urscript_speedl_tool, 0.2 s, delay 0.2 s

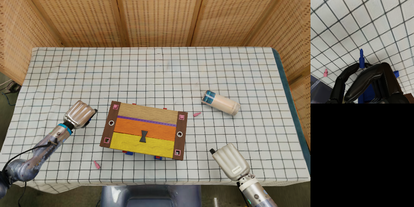R 236 719 66, -21 98 1, -54 -12 83, 11, tips -19 102 102, -40 114 132, -40 85 90, -52 87 72, -66 87 59. L -293 760 233, 19 98 -7, 50 -4 86, 10, tips 13 98 104, 38 111 133, 33 85 81, 45 87 64, 61 89 53. Camera 850, -1 93 38, 100 1 0

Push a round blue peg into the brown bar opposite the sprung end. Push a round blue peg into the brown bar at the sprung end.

speedl(in_tool([0.070, 0.114, -0.061, -0.07, 0.67, 0.21]), a=5) # right
rq_move(255) # right
set_thumb([0.000, 0.000, 0.000]) # right
set_index([0.000, 0.000, 0.000]) # right
set_middle([0.000, 0.000, 0.000]) # right
set_ring([0.000, 0.000, 0.000]) # right
set_little([0.000, 0.000, 0.000]) # right
speedl(in_tool([-0.063, 0.001, -0.071, -0.12, -0.71, -0.21]), a=5) # left
rq_move(255) # left
set_thumb([0.000, 0.000, 0.000]) # left
set_index([0.000, 0.000, 0.000]) # left
set_middle([0.000, 0.000, 0.000]) # left
set_ring([0.000, 0.000, 0.000]) # left
set_little([0.000, 0.000, 0.000]) # left
